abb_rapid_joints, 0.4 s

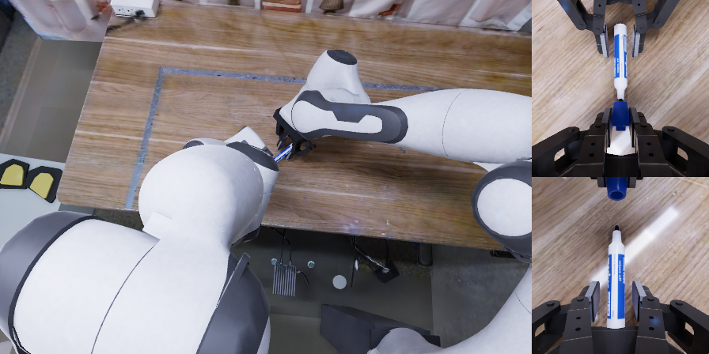R joints -10 49 40 -103 -8 132 -152, 517 83 31, -31 29 -90, 70 72 -1, 32. L joints -25 8 9 -149 -90 167 71, 443 157 74, 30 -30 -90, -71 -71 0, 17. Camera 148 108 934, 30 3 -95, 9 -100 0
T_ROB_R: MoveAbsJ [-10.2,48.7,39.9,-102.7,-8.4,131.9,-152.5], vmax, fine, tool0;
T_ROB_R: g_MoveTo 32.0;
T_ROB_L: MoveAbsJ [-25.2,8.3,9.1,-149.3,-90.5,167.1,71.5], vmax, fine, tool0;
T_ROB_L: g_MoveTo 16.5;

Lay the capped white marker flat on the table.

T_ROB_R: MoveAbsJ [-12.5,51.9,42.4,-102.1,-13.2,132.3,-149.9], vmax, fine, tool0;
T_ROB_R: g_MoveTo 31.7;
T_ROB_L: g_MoveTo 0.5;
